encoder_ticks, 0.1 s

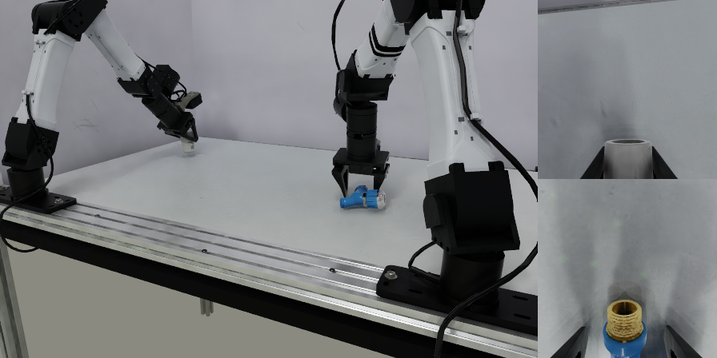R joints 36 116 76 -41 6 32, 336 -185 14, 18 0 -98, 5 -100 1, 59. L joints 0 114 66 3 7 6, 506 383 55, 71 -11 -70, -16 -99 0, 34. Camera -486 -391 294, 85 44 -29, 46 -89 0
2453,3365,2915,1577,2112,2412,59,2046,3340,2796,2084,2124,2117,34

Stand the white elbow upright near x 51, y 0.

2454,3372,2928,1577,2118,2407,60,2048,3359,2786,2090,2132,2128,0
